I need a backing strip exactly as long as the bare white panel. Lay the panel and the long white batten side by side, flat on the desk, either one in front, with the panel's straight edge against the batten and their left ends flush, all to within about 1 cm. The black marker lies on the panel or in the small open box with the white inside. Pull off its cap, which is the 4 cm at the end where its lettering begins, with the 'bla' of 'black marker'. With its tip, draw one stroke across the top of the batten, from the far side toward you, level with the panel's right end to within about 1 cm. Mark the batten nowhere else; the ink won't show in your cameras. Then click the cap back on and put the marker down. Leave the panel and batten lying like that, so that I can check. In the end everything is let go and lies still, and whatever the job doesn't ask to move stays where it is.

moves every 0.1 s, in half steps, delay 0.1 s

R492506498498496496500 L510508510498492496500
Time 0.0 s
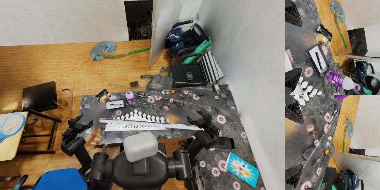C567 R596788332467559574591499542092e566781229 L373787322527558577594502466093e406778215

R486512495496492492500 L521516519496486490500
R471524487489482486495e538486458 L550530538493474480500
R459534484485476481495e554478447 L563542553491462474500
R451544478483472477493 L585546564491460468500
R445546479483470477495 L587548568491456468500
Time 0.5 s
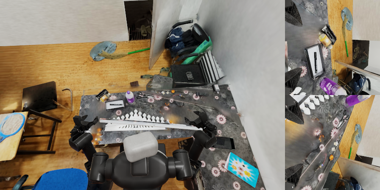C567 R588794329464569563583492556088e573778223 L382797331514562577598483496093e415781223

R449544478483472477494e559468469 L589548572493456468500
R447542478481470477500e569462475 L592548574497464468500
R467530482487482487500 L552526542493472478500
R465528486489482486500 L548538540487458475492
R459536482485476481500e548470504 L566552549480444465492e502500504
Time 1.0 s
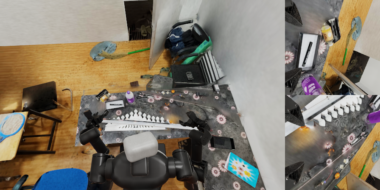C567 R579802325466582546568487572082e584771219 L397807344506563577592467520092e427784233

R445542481483470477495e563462513 L579558554470432457482
R447544478483470475495 L587568552460422448485
R445544477483468477493 L592580542447416438478
R445540479483468477495 L596594532435414433484e507492574
R447540480483470477495 L603606521429416429478e508486590
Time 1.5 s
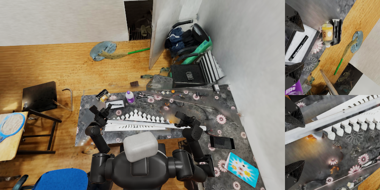C567 R566813320476594526544487589075e595764226 L404811357491569572573455552064e427783239

R447542482483470477500e540468576 L607610513425424433485e509480602
R447542482483470477495e532468587 L603598513429438441479e509472608
R451538482483470477500 L587568526448454456485e507466604
R451538482483470479500 L556540537465462472484
R453536486485472479500 L542534534469464477490
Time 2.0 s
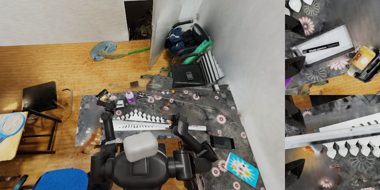C567 R554823315492599506518495598070e600759243 L422830363500596528515472595038e429778259

R463526490489480484500e489492567 L535524526479474481494
R472518493494486490500e497486556 L525516519485484487500
R492506502498492492500 L512508507492492494500
L506500504e488496507
Le488500499
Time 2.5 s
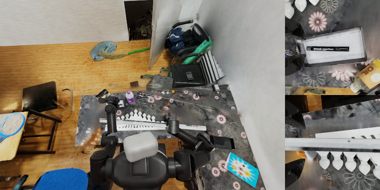C567 R548827314500600500507500600070e598758254 L427834367508598517499483598032e430772270

L496502498
hold
hold
R502512500 L500512502500500500495
R502522500 L500522504500500500495
R504546496500502502500 L502538510500500500493
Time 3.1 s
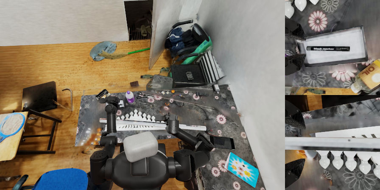C567 R548829314500600500507500600070e598759254 L427836367507598517499483599029e428771271

R506562498e498506490 L503550516500500500495e477488517
R510568494e496506494 L503552514e473484519
R510564496 L494550510
R504550496 L502534508
R502538494498502500500 L504524504
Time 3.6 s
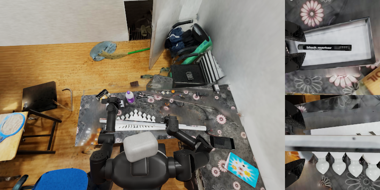C567 R550844314500600500508500600070e597761251 L427848370507598517499483599024e425769274

R502522498 L504512504e482492507
R502512498 L504506502e478494503
R500504500500500500460 L492502500500502504476
R500502500500500500460 L498500500500500502476
R500502500500500500460 L500500502500500500484
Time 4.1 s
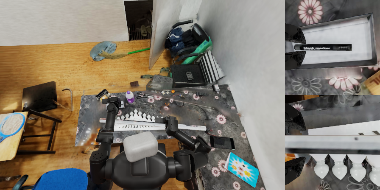C567 R550847314500600500509500600044e595762251 L428850371507598517499483599015e423768275

R500500500500500500460 L502500502500500500486
R500500500500500500460 L502500500500500500486
R500500500500500500460 L502500500500500500486
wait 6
R500498500 L500484498
R500496500 L500470496
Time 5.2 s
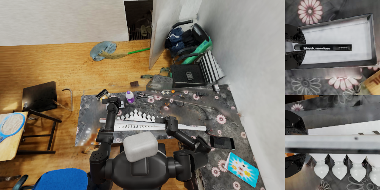C567 R550847314500600500509500600045e596762251 L428849370507598516499484599015e422768275

R500490500 L496438496
R500484502 L490416492e465508480
R502482498 L494416492508508506490e455512470
R506484492502498500490 L495428484513518513490
R511490481500494500490 L513456473519532521490
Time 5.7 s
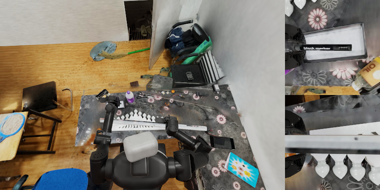C567 R550844312500600500508500600045e597761250 L428832367505598519505480598015e415771268

R517496473500492500490 L517474471523540527490
R521500469500492500490 L522490461523544529490e441514437
R520500465500492500490 L522490463525546529490e435506437
R520500467500492500490 L522492459525548531490
R518500467500490500490 L526492459525548531490
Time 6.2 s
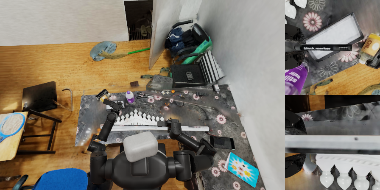C567 R555844305500600500501500600045e603756245 L433827360492590542547466581015e404774254

R518500467500492500490 L524490459523546531490
R518500467500492500490 L524490461523546531490
R519502469500494500490 L526490461525546531490
R519504471500496500490 L526492459523548531490
R519508477 L526494457523548529490
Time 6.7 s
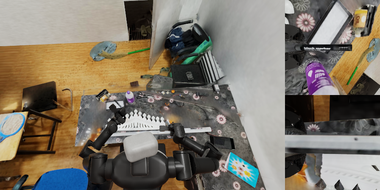C567 R559845297500600500495500600045e608751240 L439824351491575566583469546015e391770242

R519510479 L524492459523546527490
R517512487 L528498453521550521490
R514514491 L530498453519552515490
R512514499 L526502449514554509490e444448465
R510516504 L530502449512558503490e446444468
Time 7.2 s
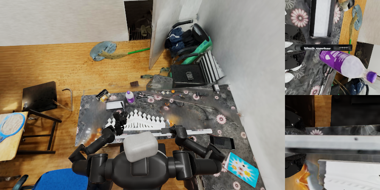C567 R562848294500600499494500600045e610748237 L448822341515560579598478497015e378760234

R508512508 L524500451512556501490
R504508508 L522500453514556501490
R503504512 L524502451514556501490
R501500514502502500490 L520506449512556501490
R501500514 L522504451512556501490
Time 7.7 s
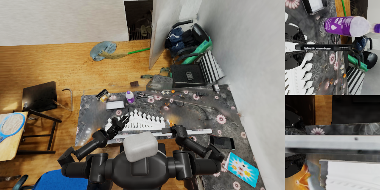C567 R564850296500600500495500600045e609749237 L457821328556550567582481446015e368749231

R501500512500502500490 L522504455512556503490
R500500510 L522502457514556501490
R499500512502502500490 L522500459514554499490e506510508
R498500510 L522504459514554501490e512520509
R498500508500504500490 L526498463514554499490
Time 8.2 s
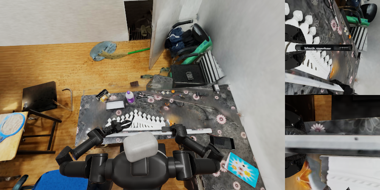C567 R563851298500600500496500600045e608751238 L465822314583543534542490410015e367747233

R500500508 L524498467514552499490
R500502510 L524498467514550499490
R500500508 L517498479510536500490
R500500506 L512498489508524500490
R500498506 L506500498504510500490
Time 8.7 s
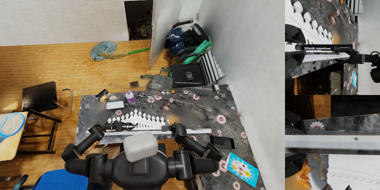C567 R563851299500600499498501600045e607752239 L470821306591541504505500400015e371753238

R500498504
R500498504
R500498504
R500498504
R500498504
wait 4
R500500502500502500522
R500502502500502500522
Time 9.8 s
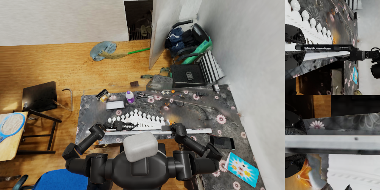C567 R563851299500600500499500600045e607752239 L471821306591541504504500400015e372753239

R500504500500500500520
R502504496500500500508
R500488496
R500474494
R496442496498498502500
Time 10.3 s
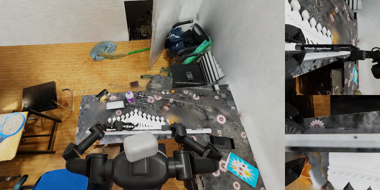C567 R563848300500600501499499600065e608750239 L471821306591541504504500400015e372753239

R494418494498498504500
R464410504501498516500
R436418503499498526500
R408428506500498536500
R390434509498498544500
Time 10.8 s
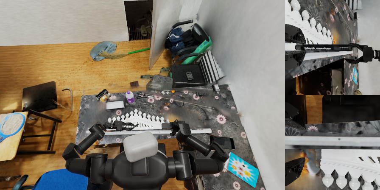C567 R551828301482598499498500600065e611746239 L471821306591541504504500400015e372753239

R382438511498500548500
R384438513500500548500e467554476
R384440511498500550500e457564476
R382440509496500550500
R384440511498500548500
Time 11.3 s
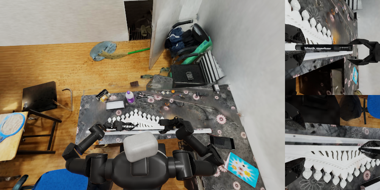C567 R520812303442581498497501600065e603757235 L471821306591541504504500400015e372753239

R382436513498500548500
R384444513498500546487
R386448513500500544487
R396474505497500532477
R408498500497500522484e436542503
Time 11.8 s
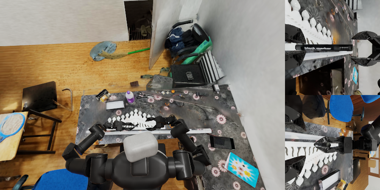C567 R491798307416554497497500600051e589770235 L471821306591541504504500400015e372753239

R434512497498498510489e452528502
R456518494
R480512497
R492506494
hold
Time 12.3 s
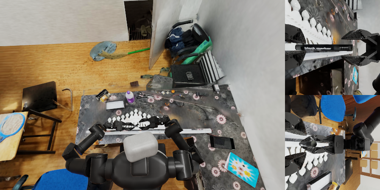C567 R482800306414550497496500600040e581775236 L471821306591541504504500400015e372753239

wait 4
R494504498
R488508499
R472514499
R462518500
R460520496
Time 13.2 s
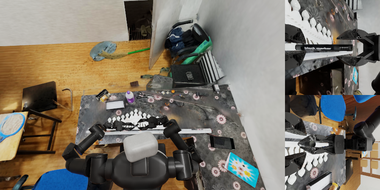C567 R477803306414550497496500600040e579776237 L471821306591541504504500400015e372753239

R466518498
R478512499500500502460
R488504501500500502460
R496502500500500500471
R498502498500500500486
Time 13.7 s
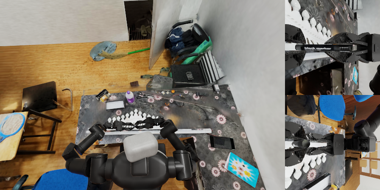C567 R472806306413550497496500600014e576777237 L470822306591541504504500400015e372753239

R498500498500500500486
R498500498500500500486
R500494498
R502490498
R508476498
R512464497
R514450499 L494506500
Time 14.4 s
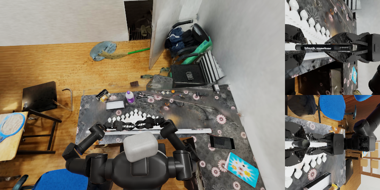C567 R473804306414551497497500600014e577777238 L472819306592539504504501400015e372754239

R516438499 L488514501
R532446499502498500490 L492508500
R548460498500500496490 L500504498
R580496502502502490490 L514510493
R602524497501502486490 L529516487
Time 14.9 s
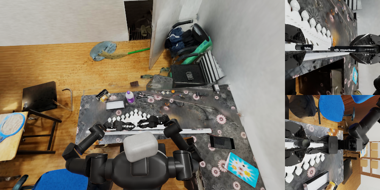C567 R483793306415552497496499600014e583773236 L471822306591541504505501400015e373755239

R620548496499504484490e548470448 L559524475
R624554494499504484490e541470444 L577530470
R630560494497506482490 L586532464
R630558494497506482490 L588534464
R628556494497504482490 L585534466
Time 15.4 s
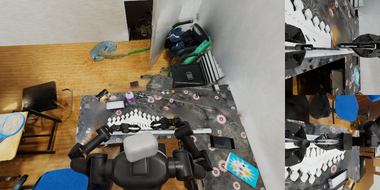C567 R514806305423564500499499600014e594765226 L488829301591541505505501400015e380762239

R628558492497504482490 L581536468
R628556494499504482490 L555540477e546540490
R628558492499506482490 L537538482e541532488
R608554493497504484490e509486480 L514538493
R588552494497504488490e501494488 L502536496
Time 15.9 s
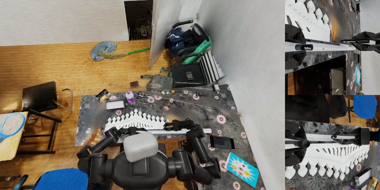C567 R544820303434575501501500600014e601758219 L501838296591541504504501400015e389770238

R548544498500502494490 L494534494
R526544499 L494528492
R506530498 L492524492
R502520500 L492524492
R498508502 L492524492
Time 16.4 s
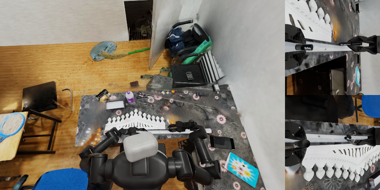C567 R550829303436576501502500600014e600758219 L501841296592539504504501400015e391772238

L492522492
L490522490
L490522490498500506490
L490522490498500506490
L490522490496500504490
L490522490496500504490
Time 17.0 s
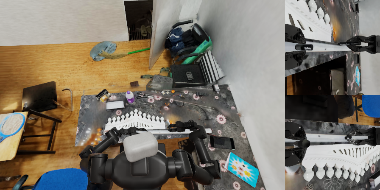C567 R550829303435576501502500600014e600759219 L501841296592538504504501400015e392772238

L490522490496500506490
L490522490496500506490
L490522490496500506490
L490522492
L490522492
